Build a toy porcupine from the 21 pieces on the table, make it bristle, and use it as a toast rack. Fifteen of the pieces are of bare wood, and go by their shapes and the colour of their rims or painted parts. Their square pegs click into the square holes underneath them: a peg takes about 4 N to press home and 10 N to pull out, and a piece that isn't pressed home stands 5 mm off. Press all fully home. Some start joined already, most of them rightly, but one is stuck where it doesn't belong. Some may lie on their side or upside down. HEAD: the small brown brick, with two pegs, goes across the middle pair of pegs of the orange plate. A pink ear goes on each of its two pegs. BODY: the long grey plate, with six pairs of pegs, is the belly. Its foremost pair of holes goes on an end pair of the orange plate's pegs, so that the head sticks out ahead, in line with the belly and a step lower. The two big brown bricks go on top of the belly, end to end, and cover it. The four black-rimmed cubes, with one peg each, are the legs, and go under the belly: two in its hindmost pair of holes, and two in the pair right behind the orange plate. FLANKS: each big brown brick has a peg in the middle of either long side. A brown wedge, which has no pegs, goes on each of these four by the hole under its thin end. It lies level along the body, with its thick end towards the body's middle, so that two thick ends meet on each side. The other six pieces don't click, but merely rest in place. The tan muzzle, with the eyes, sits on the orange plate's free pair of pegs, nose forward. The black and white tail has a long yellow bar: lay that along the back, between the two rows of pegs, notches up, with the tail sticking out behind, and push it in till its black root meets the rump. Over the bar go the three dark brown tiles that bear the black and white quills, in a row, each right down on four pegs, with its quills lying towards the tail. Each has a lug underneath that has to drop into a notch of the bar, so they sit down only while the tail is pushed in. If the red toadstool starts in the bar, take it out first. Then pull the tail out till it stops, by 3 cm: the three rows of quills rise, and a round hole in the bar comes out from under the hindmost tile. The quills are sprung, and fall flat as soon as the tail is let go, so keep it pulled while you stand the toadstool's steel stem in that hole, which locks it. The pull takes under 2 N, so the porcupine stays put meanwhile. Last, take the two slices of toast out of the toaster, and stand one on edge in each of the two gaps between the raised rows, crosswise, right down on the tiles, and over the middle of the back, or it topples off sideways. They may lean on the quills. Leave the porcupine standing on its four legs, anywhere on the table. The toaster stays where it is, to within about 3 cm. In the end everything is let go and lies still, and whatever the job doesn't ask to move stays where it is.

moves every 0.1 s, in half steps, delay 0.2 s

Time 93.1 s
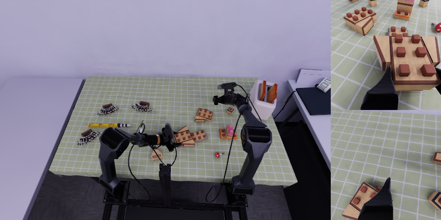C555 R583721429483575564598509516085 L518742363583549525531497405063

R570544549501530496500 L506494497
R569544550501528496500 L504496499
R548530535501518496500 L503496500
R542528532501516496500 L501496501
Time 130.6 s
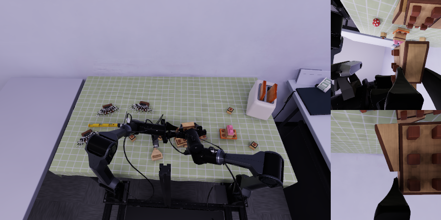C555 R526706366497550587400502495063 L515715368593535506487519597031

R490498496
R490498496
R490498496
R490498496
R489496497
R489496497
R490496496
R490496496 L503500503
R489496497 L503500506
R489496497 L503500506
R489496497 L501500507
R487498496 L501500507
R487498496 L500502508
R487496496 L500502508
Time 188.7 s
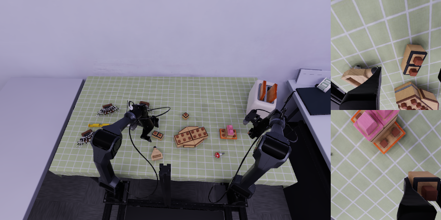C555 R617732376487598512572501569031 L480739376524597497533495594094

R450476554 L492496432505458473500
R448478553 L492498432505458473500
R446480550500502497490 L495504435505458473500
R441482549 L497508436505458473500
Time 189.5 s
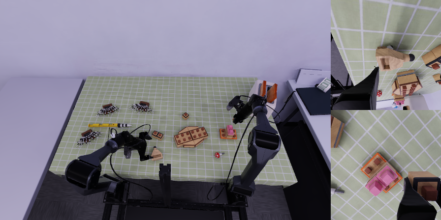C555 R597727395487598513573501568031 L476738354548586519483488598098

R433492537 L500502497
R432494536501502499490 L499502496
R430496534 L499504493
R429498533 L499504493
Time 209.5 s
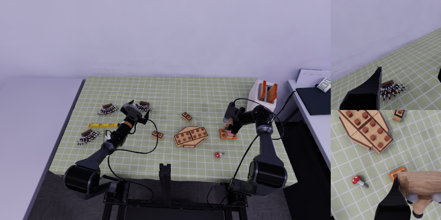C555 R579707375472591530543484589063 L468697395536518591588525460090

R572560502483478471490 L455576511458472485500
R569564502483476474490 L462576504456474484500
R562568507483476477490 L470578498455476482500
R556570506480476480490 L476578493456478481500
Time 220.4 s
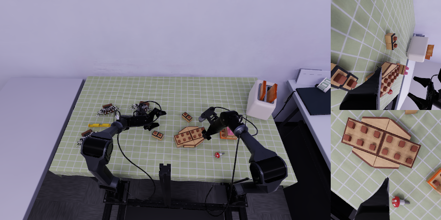C555 R554719370482596519580503560091 L494717391577549541542413526090

R463516497504528504500
R460518497504528504500
R476516498504520501500
R483522500503518500500
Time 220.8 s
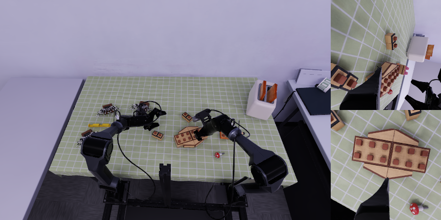C555 R546720369482595525589505546091 L494717391577549541542413526090

R487526501503514500500
R486526503500514500500
R489524503500512500500
R490522501501510499500
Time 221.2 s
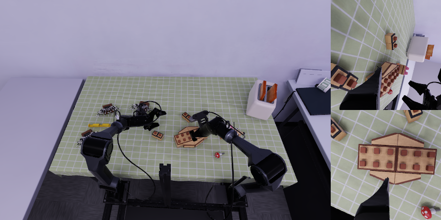C555 R542722369483594528592505538091 L494717391577549541542413526090

R490520501503508500500
R490520501503508500500
R491520503501508499500
R497516503501506499500
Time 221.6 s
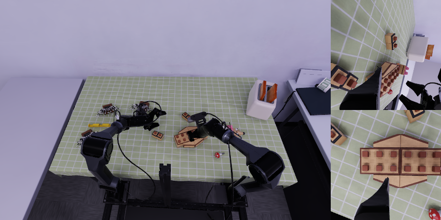C555 R540724369484594530594506533091 L494717391577549541542413526090

R501514501
R504510501
R503510500
R503510500
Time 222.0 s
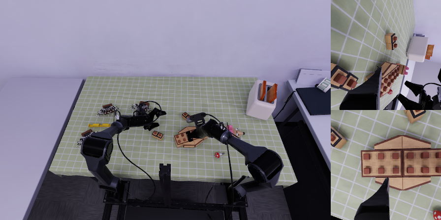C555 R538725369484594531595506530091 L494717391577549541542413526090

R503510500
R504508501
R503504500
hold
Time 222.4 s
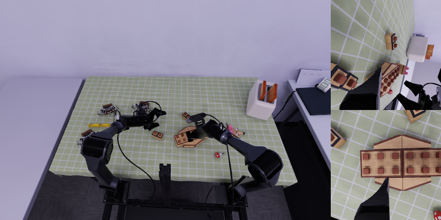C555 R539726369485594531595506530091 L494717391577549541542413526090

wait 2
R499510504
R496520507
R494530511
R496532513
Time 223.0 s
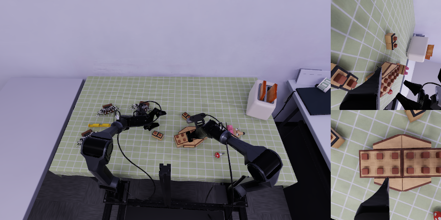C555 R539727369485594531595505530091 L494717391577549541542413526090

R497528511
R498524510
R500516508
R500514508
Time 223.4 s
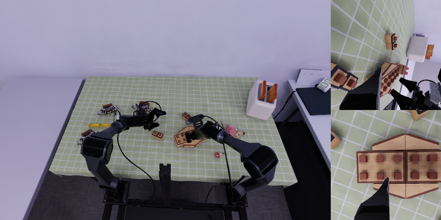C555 R537732371485594531595505531091 L494717391577549541542413526090

R501514510
R503514509
R503514506
R503512506
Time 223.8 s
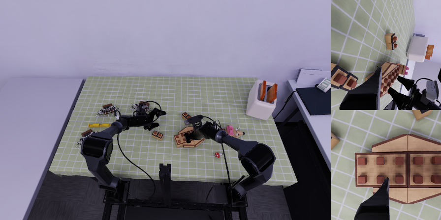C555 R537735372485594531595505531091 L494717391577549541542413526090

R503506506
R504502504
R503500503
R503500503
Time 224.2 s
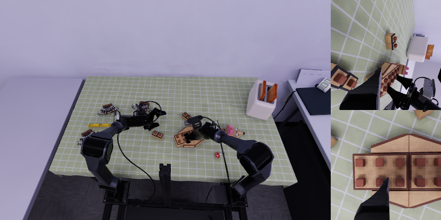C555 R537737372485594531595505531091 L494717391577549541542413526090

R503500503
R503500503
R503500503500502500460
R501500501500502500460
R500498500500502500460
R500500500500502500460
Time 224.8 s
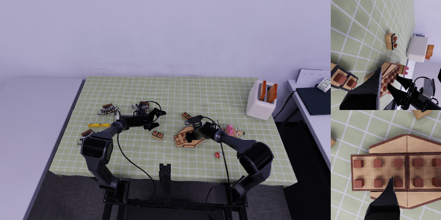C555 R537737373485594531595505530077 L494717391577549541542413526090

R500500500500500500460
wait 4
R500482500
R500464500
R516442502500506500490
R527418507501512501490
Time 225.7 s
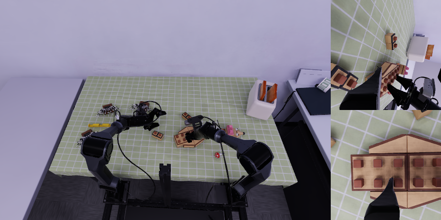C555 R537737373486594531595505530077 L494717391577549541542413526090

R541416516506520506490
R548422523507524507490
R556438526507526507490
R563450525507528507490
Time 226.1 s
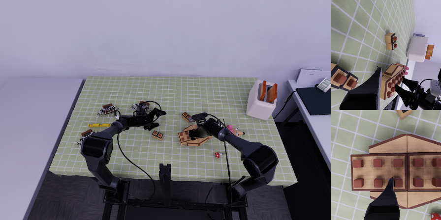C555 R544730372491595529598503522077 L494717391577549541542413526090

R565460526507528507490
R558466525508526509490
R538472522510520507490
R529482519508514506490
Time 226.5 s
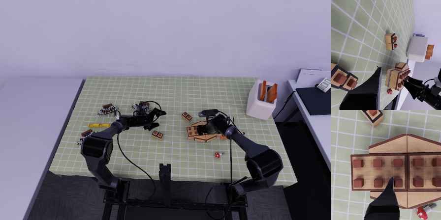C555 R556726375496595530600503506077 L494717391577549541542413526090

R524490516508512506490
R522492517508510506490
R515492519508508506490
R511490520510506504490
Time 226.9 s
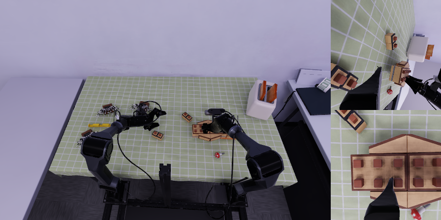C555 R563727376498596530600503496077 L494717391577549541542413526090

R505488520510504504490
R500490517510502504490
R497490517510500504490
R496492515510498504490
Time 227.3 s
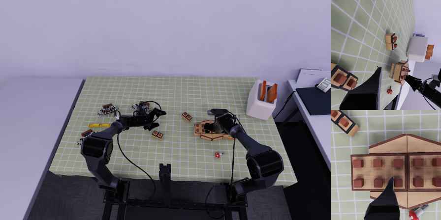C555 R566728377499595530600503493077 L494717391577549541542413526090

R496494515508498503490
R493494515508498503490
R493494515508498503490
R493490515508498503490
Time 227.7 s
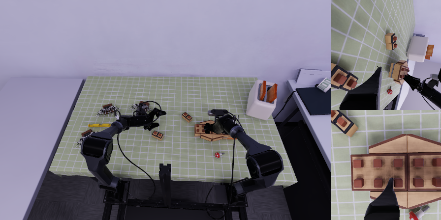C555 R566729377499595530600504492077 L494717391577549541542413526090

R493488515508498503490
R494488514508498503490
R494488514508498503490
R494488514508498503490
R494488514508496503490
R494488514508498503490
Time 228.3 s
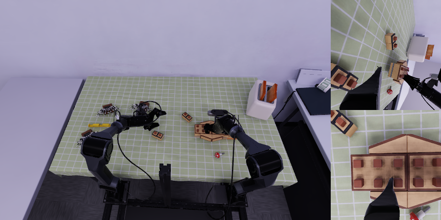C555 R566730377499595531600504492077 L494717391577549541542413526090

R496490510506498503490
R499492504
R499492501
R499494501
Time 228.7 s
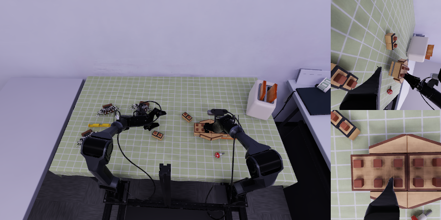C555 R566729379498594533600505493077 L494717391577549541542413526090

R497494500
R499494501
R499496501
hold
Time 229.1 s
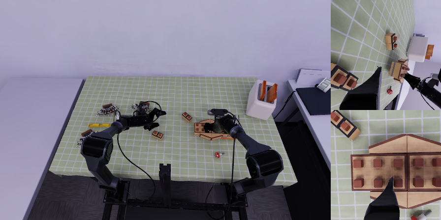C555 R566729379497594533600505493077 L494717391577549541542413526090

hold
R503498500
R506500500
R507502502
R508506500
R506508500
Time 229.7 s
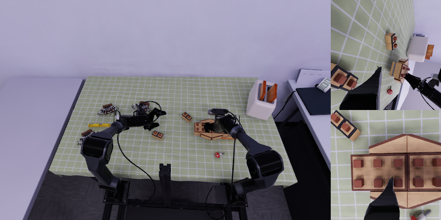C555 R566729379497594534600506493077 L494717391577549541542413526090

R503510500
R501512499
R503514497
R503516497
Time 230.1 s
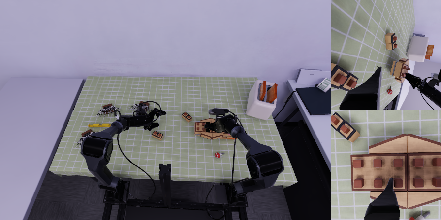C555 R567728379497594534600506493077 L494717391577549541542413526090

R503516497
R501516499
R501516499
R501516499
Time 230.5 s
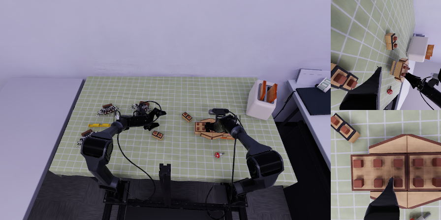C555 R567729380496594535600507493077 L494717391577549541542413526090

R503514500
R503514500
R501514501
R501514501
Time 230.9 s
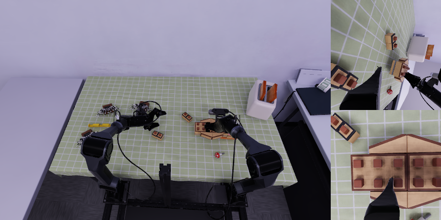C555 R567729380496594535600506493077 L494717391577549541542413526090

R501514501
R500514500
R499514499
R499514499
R500514497
R500514497
R500514497
R500514497
R500514497
R500514497
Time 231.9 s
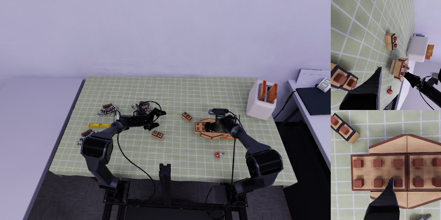C555 R567730380496594535600507493077 L494717391577549541542413526090

R499512496
R500512494
R502512493
R502512493
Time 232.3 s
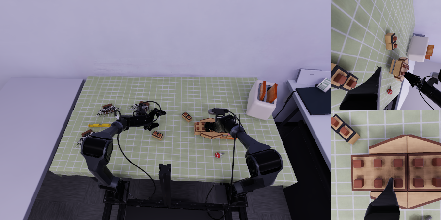C555 R567730381496593536600506494077 L494717391577549541542413526090

R502510490
R502510487
R502508487
R503506486
R504506485
R503506483
R503506483
R504508482
R503508480
R503508480
R503508480
R505508479
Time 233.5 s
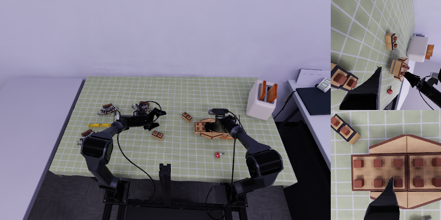C555 R567730381496593536600506494077 L494717391577549541542413526090

R505508479
R505508479
R503508477494504500490
R505508479494504500490
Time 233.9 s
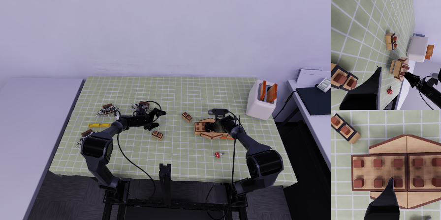C555 R567730380496593537600506495077 L494717391577549541542413526090

R503508480494504500490
R503508483494502500490
R504510487494502500490
R504512490493502498490
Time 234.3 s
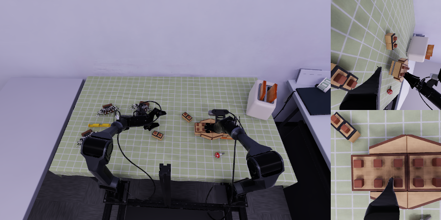C555 R567730380496593537600506495077 L494717391577549541542413526090

R502510493
hold
hold
hold
